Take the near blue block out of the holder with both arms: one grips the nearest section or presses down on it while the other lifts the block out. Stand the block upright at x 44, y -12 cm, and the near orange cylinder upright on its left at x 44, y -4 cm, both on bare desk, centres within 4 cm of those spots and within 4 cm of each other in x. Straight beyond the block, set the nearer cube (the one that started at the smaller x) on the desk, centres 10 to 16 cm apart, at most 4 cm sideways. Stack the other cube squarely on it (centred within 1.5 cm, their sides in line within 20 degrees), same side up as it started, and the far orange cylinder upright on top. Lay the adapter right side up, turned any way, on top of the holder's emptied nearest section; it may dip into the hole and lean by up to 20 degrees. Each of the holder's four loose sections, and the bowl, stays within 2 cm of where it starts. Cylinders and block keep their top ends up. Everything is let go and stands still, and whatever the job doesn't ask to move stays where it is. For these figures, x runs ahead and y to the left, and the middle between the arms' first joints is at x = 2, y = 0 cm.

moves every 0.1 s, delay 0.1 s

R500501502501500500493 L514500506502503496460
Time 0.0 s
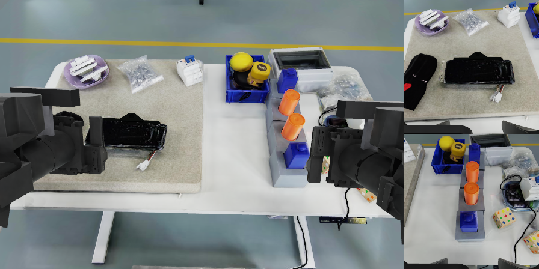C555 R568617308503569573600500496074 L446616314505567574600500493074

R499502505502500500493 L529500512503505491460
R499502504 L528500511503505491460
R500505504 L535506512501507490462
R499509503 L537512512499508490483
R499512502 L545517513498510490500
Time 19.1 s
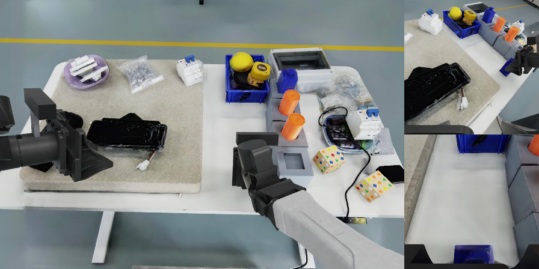C555 R535663327502566575600500498042 L451623317571549550567471432074

R501502500 L497484497505500502500
R501502500 L498483497505500502500
R501502500 L498485498505500501500
R501502500 L498487497504500501500
R501502500 L498488497504500501500
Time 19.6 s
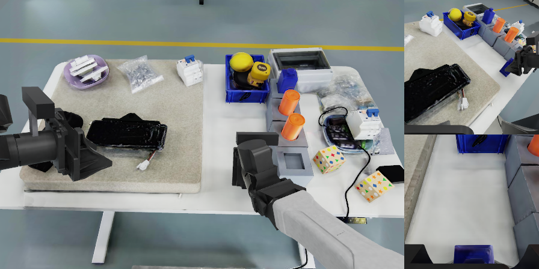C555 R535663327502566575600500498042 L451622317571549550567473431074

R501502500 L498488497504500501500
R501502499 L499488498504500501500
R501502499 L499488498504500501500
R501502499 L499488497504500501500
R501502498 L499488498504500501500
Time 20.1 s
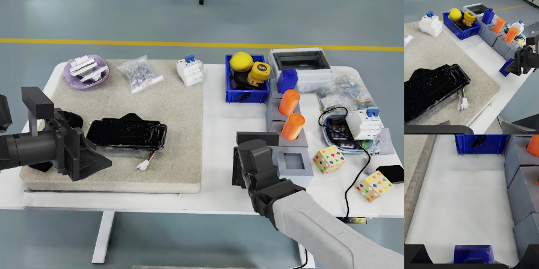C555 R536663328502565576600500497042 L451622317571549550567473431074

R501502498 L499489498504500501500
R501502498 L499489498504500501500
R501502498 L498488498504500501500
R501503499 L499489498504500501500
R501504499 L498489498504500501500
R501505498 L498489498504500501500
R501507497498500499490 L498489498504500501500
R501505497498500499522 L499489498504500501500
R501503497498499499522 L499489498503500501500
R504499486495500498521 L499490498503500501500
R508494476491501496500 L499491498503500501500
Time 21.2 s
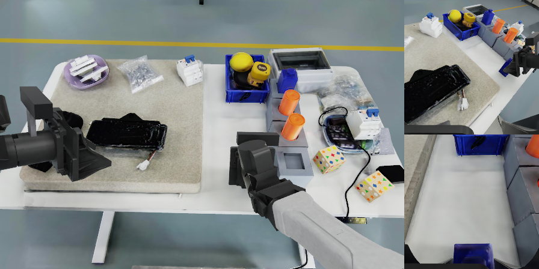C555 R536664328502565576600500497064 L450621317571548551567473431074

R508475465492503497500 L499492498
R508454459496504498500 L499492498
R505441460501506500500 L499493498
R504441462503507501500 L499493498
R504452463502506501506 L499493498
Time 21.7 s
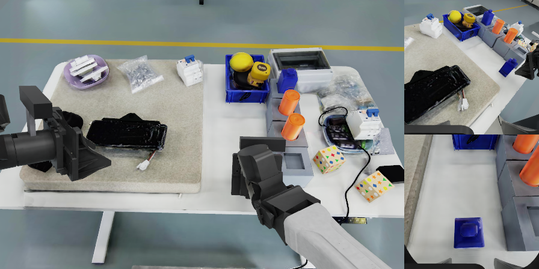C555 R536651315506568573600498493061 L450621317571548551567474431074

R506461463501504501506 L499493498
R516472474500504500500 L499493498
R525478486499504500500 L499493498
R532483502498506499500 L500495499
R537483513498508499500 L500498500
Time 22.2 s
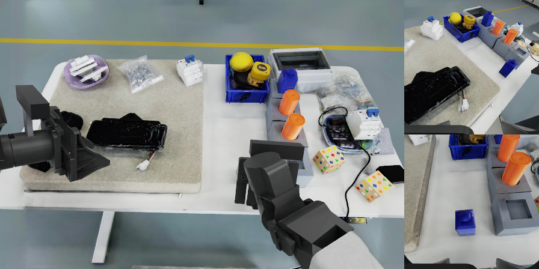C555 R540642307509566574599499488068 L450619316571547552567475430074

R528481515499505499500
R521479521499503500500
R518480524498502500500
R520477529498503501500
R514482520
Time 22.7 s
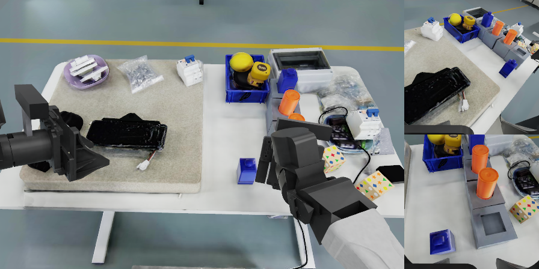C555 R553636317520566572597498475068 L450619316571547552567476430074

R512483520499502501500
R512485523499502501500
R514484532500503501500
R514485527
R512492526500502500500
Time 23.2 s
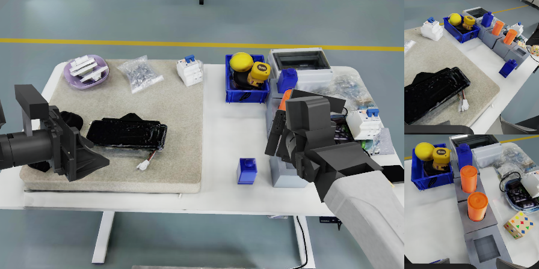C555 R559631330525565572595500467068 L450619316571547552567476430074

R509498525500502500500
R509502526500502501500
R509502522
R508499518501501501500
R506496517
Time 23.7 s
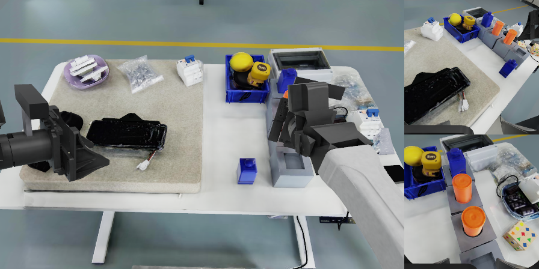C555 R563635337528567569593498463068 L450619316571547552567476430074

R504496516503500501500
R504497514
R503497512
R503496511
R503496511502499501500
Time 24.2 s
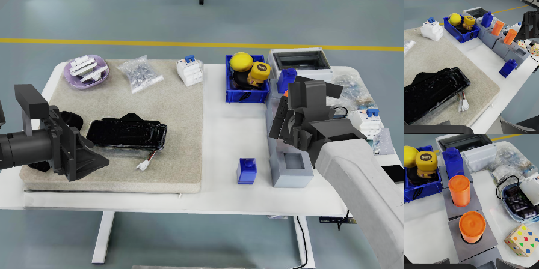C555 R564637340529567568593498462068 L450619316571547552567476430074

R504497511
R503497510
R502494508
R501491507
R500490506
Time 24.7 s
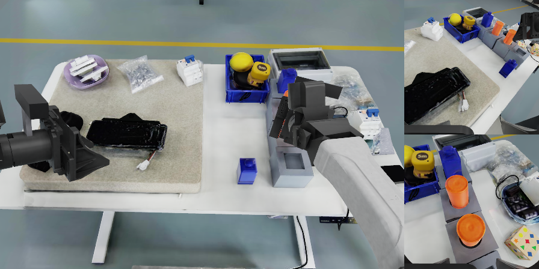C555 R565639342530567568592498461068 L450619316571547552567476430074

R500490506
R500491506
R500490506
R500491506
R500491505
R500491505
R500491505
R500491505
R500491505
R500491505
R500491505
R500491505
R500492504
R500495503
hold
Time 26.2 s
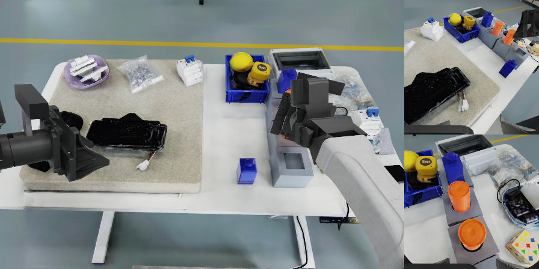C555 R565637343529566570593500462068 L450619316571547552567476430074

hold
hold
hold
R502503509
R502505518502499500500
R504510521
